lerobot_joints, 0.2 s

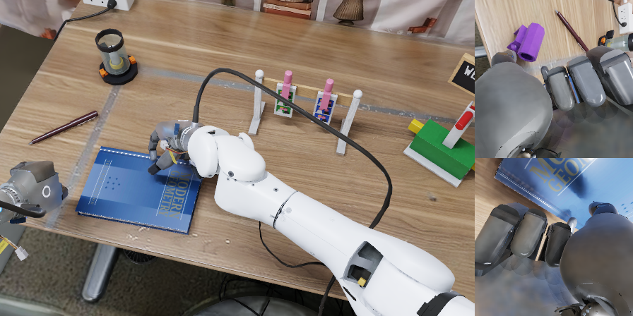R joints -12 14 -73 -54 -25 -29 24, 482 332 49, -28 35 -89, -96 -18 23, 26, tips -43 -146 234, -40 -179 233, -11 -138 135, 9 -142 131, 21 -151 119. L joints 130 63 -48 -117 95 -21 3, 351 528 82, 33 66 -68, 84 -53 -11, 48, tips -58 143 230, -56 199 230, -18 148 133, 0 151 127, 13 162 117. Camera 28 57 903, 51 11 -86, 20 -98 0
{"right_j1.pos": -12.1, "right_j2.pos": 14.3, "right_j3.pos": -72.7, "right_j4.pos": -54.0, "right_j5.pos": -25.2, "right_j6.pos": -28.9, "right_j7.pos": 23.5, "right_grip.pos": 27, "right_thumb_x.pos": -43.2, "right_thumb_y.pos": -146.2, "right_thumb_z.pos": 234.5, "right_index_x.pos": -40.4, "right_index_y.pos": -178.8, "right_index_z.pos": 233.2, "right_middle_x.pos": -11.4, "right_middle_y.pos": -138.5, "right_middle_z.pos": 135.3, "right_ring_x.pos": 9.3, "right_ring_y.pos": -141.5, "right_ring_z.pos": 131.1, "right_little_x.pos": 21.2, "right_little_y.pos": -150.9, "right_little_z.pos": 118.9, "left_j1.pos": 130.0, "left_j2.pos": 63.3, "left_j3.pos": -47.7, "left_j4.pos": -116.7, "left_j5.pos": 95.1, "left_j6.pos": -21.1, "left_j7.pos": 3.4, "left_grip.pos": 50, "left_thumb_x.pos": -58.2, "left_thumb_y.pos": 142.9, "left_thumb_z.pos": 230.4, "left_index_x.pos": -56.2, "left_index_y.pos": 199.3, "left_index_z.pos": 230.1, "left_middle_x.pos": -18.1, "left_middle_y.pos": 147.6, "left_middle_z.pos": 132.8, "left_ring_x.pos": -0.4, "left_ring_y.pos": 150.7, "left_ring_z.pos": 127.1, "left_little_x.pos": 13.2, "left_little_y.pos": 161.9, "left_little_z.pos": 117.2}

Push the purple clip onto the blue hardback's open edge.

{"right_j1.pos": -12.1, "right_j2.pos": 14.3, "right_j3.pos": -72.8, "right_j4.pos": -54.0, "right_j5.pos": -25.1, "right_j6.pos": -29.0, "right_j7.pos": 23.5, "right_grip.pos": 30, "right_thumb_x.pos": -43.3, "right_thumb_y.pos": -146.2, "right_thumb_z.pos": 234.5, "right_index_x.pos": -40.3, "right_index_y.pos": -178.7, "right_index_z.pos": 233.1, "right_middle_x.pos": -11.3, "right_middle_y.pos": -138.3, "right_middle_z.pos": 135.5, "right_ring_x.pos": 9.3, "right_ring_y.pos": -141.5, "right_ring_z.pos": 131.1, "right_little_x.pos": 21.2, "right_little_y.pos": -150.9, "right_little_z.pos": 118.9, "left_j1.pos": 129.7, "left_j2.pos": 63.6, "left_j3.pos": -47.2, "left_j4.pos": -116.2, "left_j5.pos": 95.1, "left_j6.pos": -20.8, "left_j7.pos": 3.6, "left_grip.pos": 47, "left_thumb_x.pos": -58.1, "left_thumb_y.pos": 143.0, "left_thumb_z.pos": 230.4, "left_index_x.pos": -56.2, "left_index_y.pos": 199.3, "left_index_z.pos": 230.1, "left_middle_x.pos": -18.0, "left_middle_y.pos": 147.5, "left_middle_z.pos": 132.9, "left_ring_x.pos": -0.4, "left_ring_y.pos": 150.7, "left_ring_z.pos": 127.1, "left_little_x.pos": 13.1, "left_little_y.pos": 162.0, "left_little_z.pos": 117.1}
